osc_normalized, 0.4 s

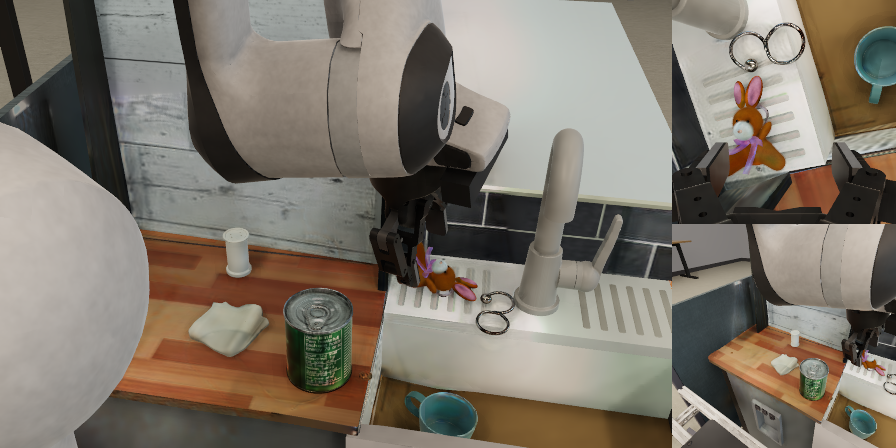R 426 -191 224, 27 -14 -95, -91 29 -30, 64. Camera -181 -221 639, 83 16 -54, 20 -98 0

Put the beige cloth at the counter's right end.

[-0.167, 0.315, 0.071, 0.042, 0.173, -0.048, -1.00]
